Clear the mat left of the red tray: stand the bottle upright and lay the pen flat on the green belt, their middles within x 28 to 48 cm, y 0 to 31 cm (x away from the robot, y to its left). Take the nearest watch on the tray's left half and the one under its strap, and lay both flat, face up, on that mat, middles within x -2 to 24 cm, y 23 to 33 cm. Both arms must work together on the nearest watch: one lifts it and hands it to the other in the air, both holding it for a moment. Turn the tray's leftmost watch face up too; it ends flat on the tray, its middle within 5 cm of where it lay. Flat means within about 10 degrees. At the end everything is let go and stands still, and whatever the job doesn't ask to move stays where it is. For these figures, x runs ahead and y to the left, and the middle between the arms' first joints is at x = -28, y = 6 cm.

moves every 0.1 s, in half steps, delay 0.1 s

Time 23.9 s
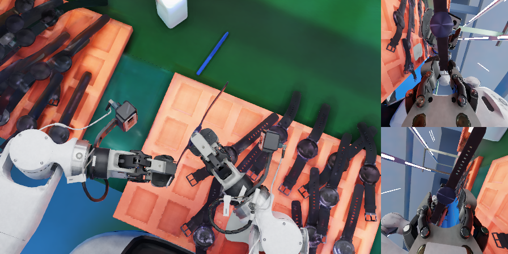C579 R504754296437487577506597522066e536743172 L496751278599508491509401513018e405736211

R500500500498498501466
R501498502500500500478
R500498500500500500488
R502498499500500500488
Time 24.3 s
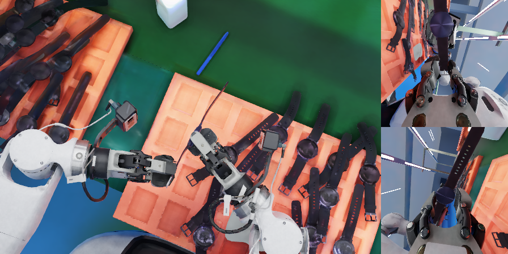C579 R504754296437487577506598521046e536743172 L496751278599508491509401513018e405736211

R502498499500500500488
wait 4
L498500501500500500524
L498500501500500500524
L500500500500500500518
hold
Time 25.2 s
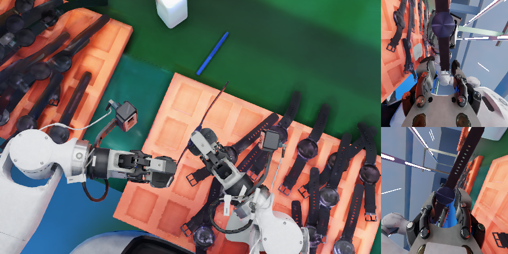C579 R504753296437487577506598521046e536743172 L496751278599508491510401513040e405736211

hold
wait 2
L473498504
L444496509
L408496536e429484528
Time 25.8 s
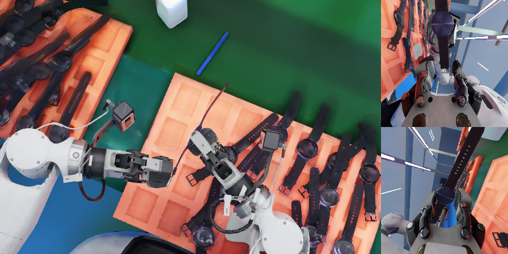C579 R504753296437487577506598521046e536743172 L491750279599508491509401513041e401735213

L387492555e415478548
R497506499497498490490 L388496581
R495508498494498478490 L402490599
R492508497493496463490 L428488589e457476581
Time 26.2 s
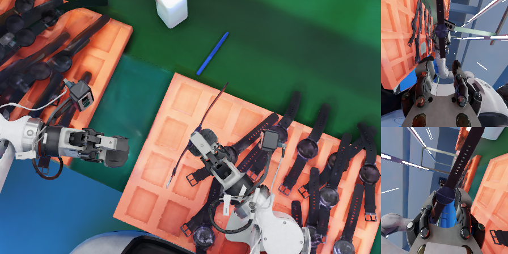C579 R503755296436494577513597518046e537743172 L469748293599508490509401513041e390731222

R488510495491492453490 L447490568e455472567
R488510495489492450490 L475500530
R488508495490490447490 L493502508
R488510493490488447490 Le474482510
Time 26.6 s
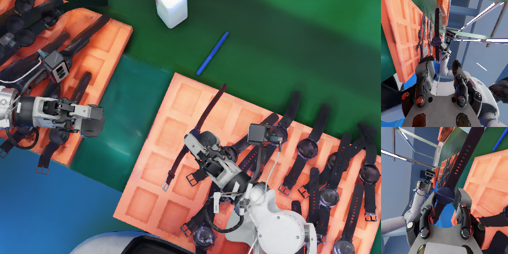C579 R501760295435525572547588511046e543742172 L462747302599509492510401513041e383728232

R488512495488490448490 Le465476515
R487516495489488450490 L500506496
R485516496489486450490 L502504495
R488522497484486450490 Le473478513
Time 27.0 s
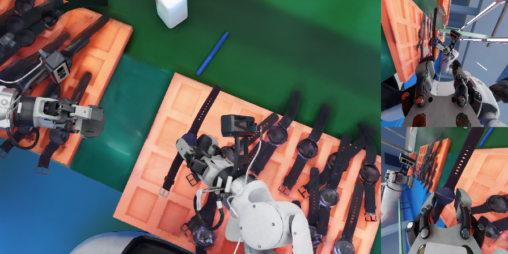C579 R500765293446556563576565507046e549740178 L463747301599509491510401513041e380725233

R486524498485484452490 Le464472518
R486528498485484452490 L498506496
R488534497483484451490
R486538498483484451490
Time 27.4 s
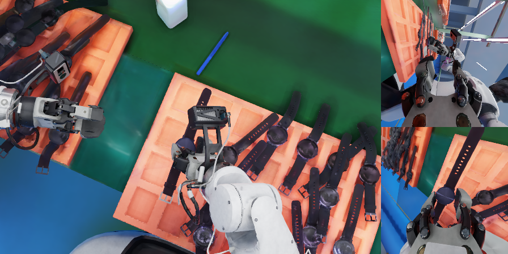C579 R498772292465580548593535509046e551737191 L462747301599509491510401513041e377722235

R488542499483484452490 Le471474518
R491550500486486462490 Le469470519
R495558503490490471490e493480550 L498506496
R498546501495496485490e501486529
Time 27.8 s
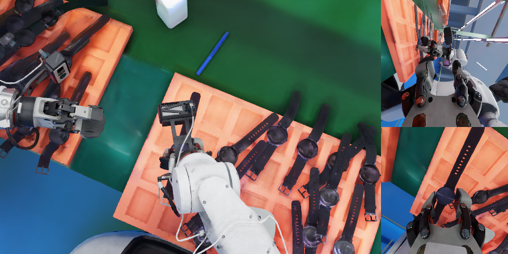C579 R496783291485592537598510515046e550734203 L462747301599509491510401513041e374720236

R499530503499498494490
R499512503 Le484482512
R497504499 Le486484511
hold
